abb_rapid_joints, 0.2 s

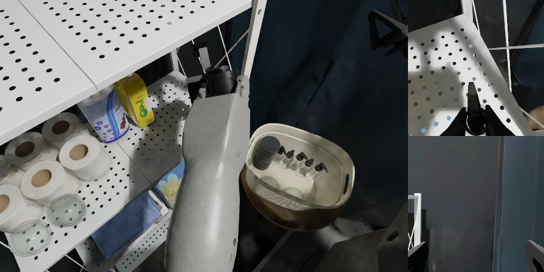R joints 12 -5 -4 147 -4 -22 0, 457 -236 340, 92 2 38, 0 -100 4, 89. L joints 55 45 -58 -105 97 48 -43, 685 108 145, 66 -28 -70, -39 -92 0, 18. Camera 340 400 610, 40 -35 -85, -66 -76 1
T_ROB_R: MoveAbsJ [11.8,-4.7,-3.7,146.8,-3.7,-22.4,-0.5], vmax, fine, tool0;
T_ROB_R: g_MoveTo 89.2;
T_ROB_L: MoveAbsJ [55.4,45.5,-58.1,-105.1,97.1,48.3,-42.9], vmax, fine, tool0;
T_ROB_L: g_MoveTo 17.5;

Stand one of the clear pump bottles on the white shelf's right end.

T_ROB_L: MoveAbsJ [59.7,42.8,-60.5,-98.5,95.5,47.5,-40.7], vmax, fine, tool0;
T_ROB_L: g_MoveTo 0.0;
